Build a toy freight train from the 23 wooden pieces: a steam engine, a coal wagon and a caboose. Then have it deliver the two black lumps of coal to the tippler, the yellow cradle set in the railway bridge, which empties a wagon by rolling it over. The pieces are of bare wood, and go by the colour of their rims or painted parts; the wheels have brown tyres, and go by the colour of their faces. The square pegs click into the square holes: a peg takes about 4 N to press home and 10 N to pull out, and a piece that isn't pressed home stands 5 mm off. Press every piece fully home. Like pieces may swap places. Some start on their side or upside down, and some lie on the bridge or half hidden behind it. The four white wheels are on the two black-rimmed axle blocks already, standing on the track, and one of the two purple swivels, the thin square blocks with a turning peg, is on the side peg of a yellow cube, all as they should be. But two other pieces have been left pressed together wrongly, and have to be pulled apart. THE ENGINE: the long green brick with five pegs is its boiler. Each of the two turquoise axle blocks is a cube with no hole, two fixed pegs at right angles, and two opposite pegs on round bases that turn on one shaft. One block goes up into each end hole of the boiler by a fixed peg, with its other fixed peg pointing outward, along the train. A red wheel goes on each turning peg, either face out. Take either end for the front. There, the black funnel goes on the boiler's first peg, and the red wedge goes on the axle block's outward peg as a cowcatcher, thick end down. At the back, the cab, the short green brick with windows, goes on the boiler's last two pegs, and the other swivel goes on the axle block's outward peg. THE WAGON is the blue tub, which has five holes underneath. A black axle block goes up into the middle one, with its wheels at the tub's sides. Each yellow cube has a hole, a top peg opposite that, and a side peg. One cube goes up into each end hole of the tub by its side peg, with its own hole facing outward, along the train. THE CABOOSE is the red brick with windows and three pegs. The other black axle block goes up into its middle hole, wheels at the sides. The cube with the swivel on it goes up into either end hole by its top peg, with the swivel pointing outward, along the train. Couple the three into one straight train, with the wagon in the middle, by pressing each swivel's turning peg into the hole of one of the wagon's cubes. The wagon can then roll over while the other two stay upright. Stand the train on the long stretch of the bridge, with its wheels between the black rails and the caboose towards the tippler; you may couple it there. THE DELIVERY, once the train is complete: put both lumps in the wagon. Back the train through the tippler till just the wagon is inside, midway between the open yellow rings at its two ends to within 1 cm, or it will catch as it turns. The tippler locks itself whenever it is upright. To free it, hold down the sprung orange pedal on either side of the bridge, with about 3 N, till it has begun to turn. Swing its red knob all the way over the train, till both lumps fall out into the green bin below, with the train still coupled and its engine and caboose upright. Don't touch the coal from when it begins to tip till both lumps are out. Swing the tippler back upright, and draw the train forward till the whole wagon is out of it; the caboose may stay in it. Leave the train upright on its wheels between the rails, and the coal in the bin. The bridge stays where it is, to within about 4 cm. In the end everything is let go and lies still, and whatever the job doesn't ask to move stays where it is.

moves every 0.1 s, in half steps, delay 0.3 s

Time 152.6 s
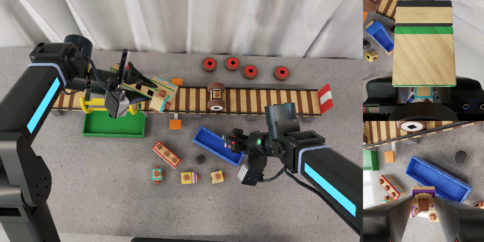C571 R531678297453584525587550497031 L482645319593538499532422554031

R446434519541490528490
R446432519541490528490
R446430519541490528490
R446428516540492529490
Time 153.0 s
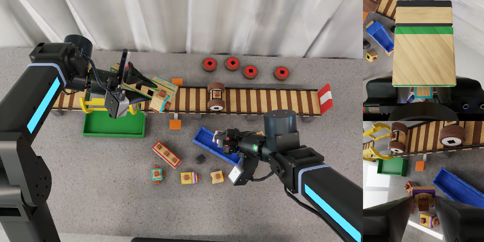C571 R521669298439569539578561514031 L482645319593538499532422554031

R446426516540492529490
R447426515543490530490
R451430512541490528490
R455434511537492526490
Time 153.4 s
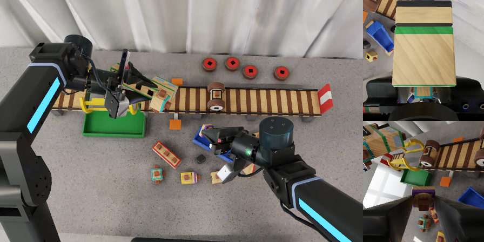C571 R512660300427549548566568533031 L482645319593538499532422554031

R471446509527494520490
R475456508521496516490
R475462505519496513490
R475462505519496513490
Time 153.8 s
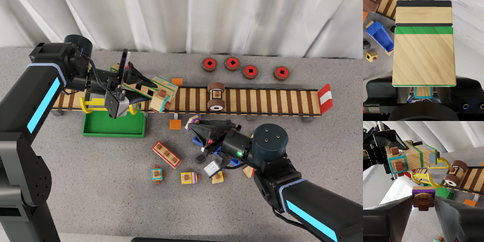C571 R503651302418527551554568550031 L482645319593538499532422554031

R485468507513500510490
R489474509511500507490
R488478510509500505490
R485478510509502505490
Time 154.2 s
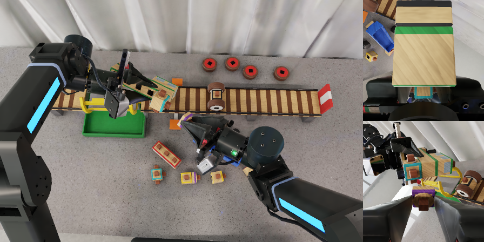C571 R499647302415517551548567557031 L482645319593538499532422554031

R486478509508502506490
R488480510508502506490
R488480510508502506490
R492482506507502505490
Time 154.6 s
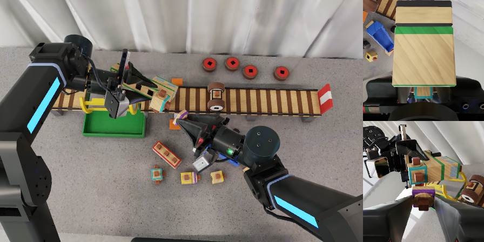C571 R496645302415514550546566560031 L482645319593538499532422554031

R498482507505502503490
R502484506505502503490
R501486504
R501486504
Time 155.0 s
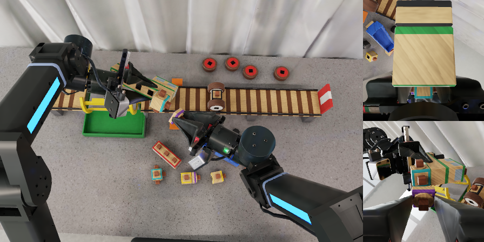C571 R495644303414512550545566561031 L482645319593538499532422554031

R501486504
R501490504
R503492503
R501494502
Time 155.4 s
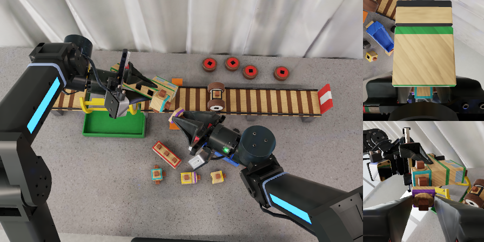C571 R495644303414511550545565561031 L482645319593538499532422554031

hold
hold
hold
hold
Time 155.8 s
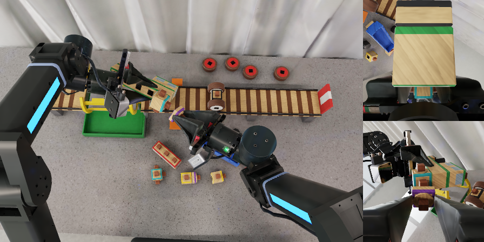C571 R495643304415510551544565562031 L482645319593538499532422554031

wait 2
R489498506
R479496515502502499490
R480500514
R488508510
R494510508
R496506508
R500506513 L502502496
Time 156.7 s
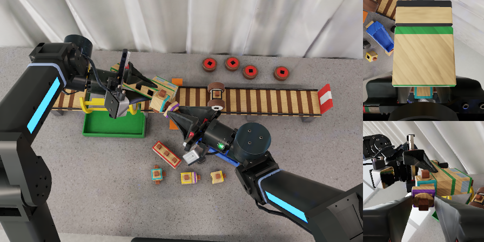C571 R492641306415508552544564563031 L482645319593538499532422554031

R504504517499504498490 L502502496
R509502521 L502502493
R513500525500508497490 L504502492
R512500521502508499490 L504502492
